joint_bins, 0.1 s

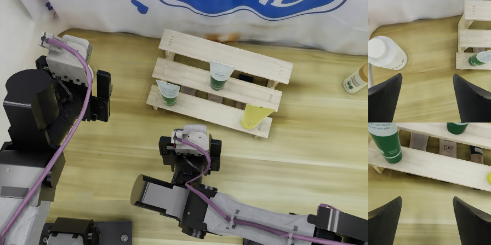R joints 72 85 41 -22 65 61, 215 -17 83, 92 -12 -38, -10 -99 6, 69. L joints -6 57 54 -31 9 6, 301 175 223, 80 -25 -55, -29 -96 1, 70. Camera 80 6 905, 20 -1 -98, -3 -100 0

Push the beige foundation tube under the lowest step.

128 128 127 129 128 128 206 128 128 128 128 128 128 206
